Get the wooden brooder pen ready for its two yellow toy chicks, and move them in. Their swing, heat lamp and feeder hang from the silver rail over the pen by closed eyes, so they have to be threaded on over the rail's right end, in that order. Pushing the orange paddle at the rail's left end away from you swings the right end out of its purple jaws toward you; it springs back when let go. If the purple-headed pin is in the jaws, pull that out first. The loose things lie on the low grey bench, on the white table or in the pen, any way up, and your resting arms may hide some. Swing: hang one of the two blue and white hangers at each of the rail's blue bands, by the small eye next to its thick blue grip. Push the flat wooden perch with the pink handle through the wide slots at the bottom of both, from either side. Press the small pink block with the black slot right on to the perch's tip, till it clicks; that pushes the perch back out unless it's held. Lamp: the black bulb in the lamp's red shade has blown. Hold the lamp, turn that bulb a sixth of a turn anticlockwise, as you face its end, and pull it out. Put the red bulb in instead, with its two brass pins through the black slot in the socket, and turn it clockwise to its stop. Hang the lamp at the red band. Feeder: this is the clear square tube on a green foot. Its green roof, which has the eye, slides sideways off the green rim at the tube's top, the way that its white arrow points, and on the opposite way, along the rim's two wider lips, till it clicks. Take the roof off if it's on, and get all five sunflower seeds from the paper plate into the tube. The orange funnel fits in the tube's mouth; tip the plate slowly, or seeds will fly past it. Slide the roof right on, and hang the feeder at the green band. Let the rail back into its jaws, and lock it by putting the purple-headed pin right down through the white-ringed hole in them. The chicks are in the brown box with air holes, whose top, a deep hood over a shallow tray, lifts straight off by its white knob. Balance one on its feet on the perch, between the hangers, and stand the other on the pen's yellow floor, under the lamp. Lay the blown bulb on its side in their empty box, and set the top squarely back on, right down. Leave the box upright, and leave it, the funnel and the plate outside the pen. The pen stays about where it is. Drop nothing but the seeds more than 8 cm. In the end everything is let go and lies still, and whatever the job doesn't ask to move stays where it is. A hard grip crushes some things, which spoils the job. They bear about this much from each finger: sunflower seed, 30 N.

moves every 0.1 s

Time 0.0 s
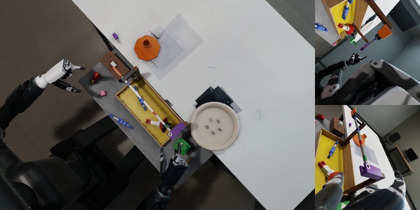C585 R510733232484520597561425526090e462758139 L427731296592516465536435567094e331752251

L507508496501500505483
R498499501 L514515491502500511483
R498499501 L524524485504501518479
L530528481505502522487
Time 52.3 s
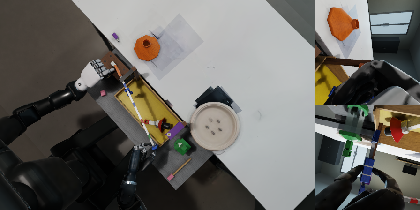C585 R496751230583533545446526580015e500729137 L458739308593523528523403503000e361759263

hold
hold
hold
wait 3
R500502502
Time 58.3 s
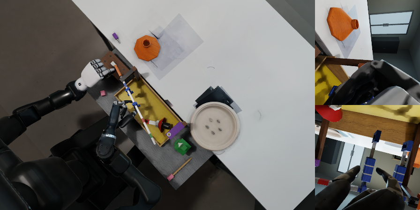C585 R476751273583534544447526580030e490731188 L458739309593523528523403503000e361759263

hold
hold
hold
hold
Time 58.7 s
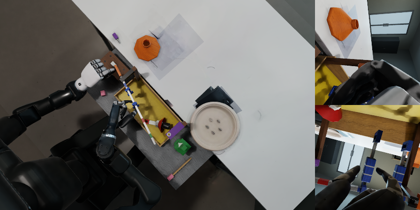C585 R476751273583534545446526580030e490731188 L458739309593523528523403503000e361759263

hold
hold
hold
hold
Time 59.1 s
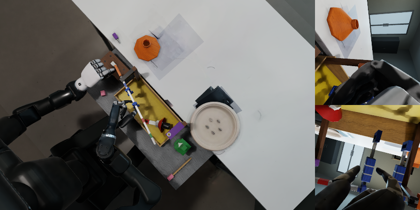C585 R476751273583534545446526580030e490731188 L458739309593523528523403503000e361759263

hold
hold
hold
hold
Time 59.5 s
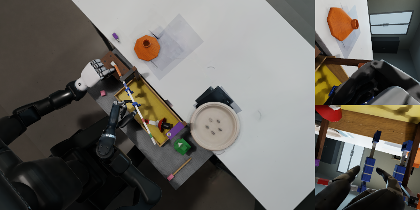C585 R476751273583534545446526580030e490731188 L458739309593523528523403503000e361759263

hold
hold
hold
hold
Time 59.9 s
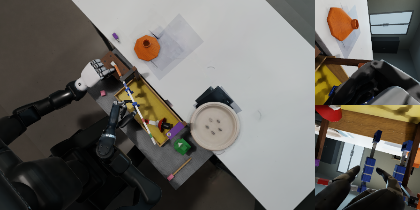C585 R476751273583534545446526580030e490731188 L458739309593523528523403503000e361759263

hold
hold
hold
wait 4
R493498496
